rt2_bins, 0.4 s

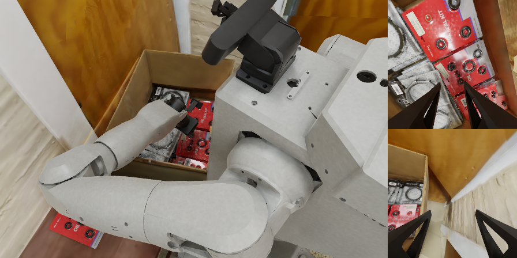R 469 -430 212, 78 3 -63, 33 -87 37, 89. L 376 -122 -55, -5 -25 -97, -100 3 5, 47. Camera -14 342 979, 31 -40 -86, -79 -61 0

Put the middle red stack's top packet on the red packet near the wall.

0 128 128 128 128 128 128 3 127 123 117 129 129 126 121
